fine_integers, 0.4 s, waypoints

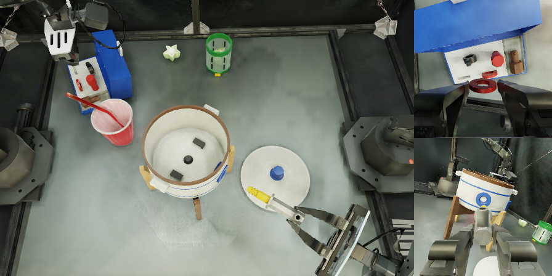R -180 -184 157, 55 84 -1, 79 -52 32, 22. L 247 306 131, 5 -3 -100, -99 -15 -5, 35. Camera -317 -14 778, 44 -1 -90, -3 -100 0
-17991,-18426,15668,-15448,-11888,-18306,2172,24668,30616,13141,-23756,20359,-958,3516

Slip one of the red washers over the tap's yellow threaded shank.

-17985,-18403,15671,-15457,-11887,-18301,0,15813,22245,23857,-17944,23251,-1801,0
